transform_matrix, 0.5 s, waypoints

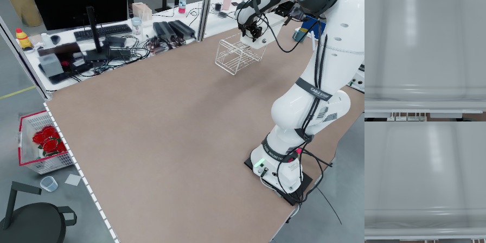R 511 -113 263, 2 47 -88, 100 1 3, 70. L 512 116 254, 1 -46 -89, -100 -1 -1, 70. Camera -51 1148 750, 46 -47 -75, -64 -76 8
right matrix: -0.019 1.000 0.018 0.511 0.882 0.008 0.471 -0.113 0.470 0.025 -0.882 0.263; gripper: 0.070
left matrix: -0.001 -1.000 0.013 0.512 -0.888 -0.006 -0.459 0.116 0.459 -0.012 -0.888 0.254; gripper: 0.070

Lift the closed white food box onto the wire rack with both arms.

right matrix: -0.014 1.000 -0.007 0.574 0.860 0.016 0.510 -0.075 0.510 0.001 -0.860 0.251
left matrix: 0.015 -1.000 0.001 0.573 -0.860 -0.014 -0.509 0.066 0.509 0.007 -0.860 0.252; gripper: 0.069
